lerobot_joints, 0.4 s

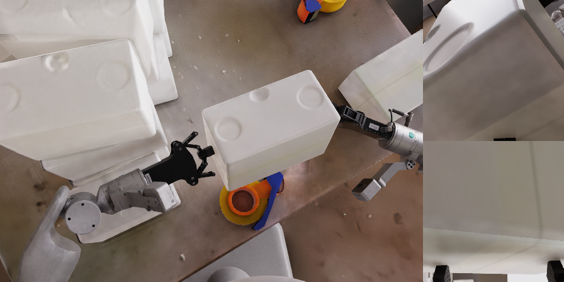R joints -23 56 8 -98 -65 -51 -41, 375 -235 254, 49 86 15, -21 -5 98, 71. L joints -4 50 25 -123 -24 1 -36, 337 5 254, 29 -94 -15, -90 -22 -38, 0. Camera 190 29 997, 22 -4 -98, -19 -98 0
{"right_j1.pos": -23.3, "right_j2.pos": 56.1, "right_j3.pos": 7.9, "right_j4.pos": -97.7, "right_j5.pos": -64.6, "right_j6.pos": -50.9, "right_j7.pos": -41.2, "right_grip.pos": 100, "left_j1.pos": -4.4, "left_j2.pos": 50.2, "left_j3.pos": 25.0, "left_j4.pos": -123.2, "left_j5.pos": -24.1, "left_j6.pos": 1.3, "left_j7.pos": -36.3, "left_grip.pos": 0}

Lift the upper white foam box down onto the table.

{"right_j1.pos": 0.0, "right_j2.pos": 67.1, "right_j3.pos": -13.5, "right_j4.pos": -87.5, "right_j5.pos": -30.8, "right_j6.pos": -54.0, "right_j7.pos": -9.3, "right_grip.pos": 100, "left_j1.pos": -10.3, "left_j2.pos": 35.0, "left_j3.pos": 33.1, "left_j4.pos": -122.3, "left_j5.pos": -17.3, "left_j6.pos": 23.5, "left_j7.pos": -26.3, "left_grip.pos": 0}
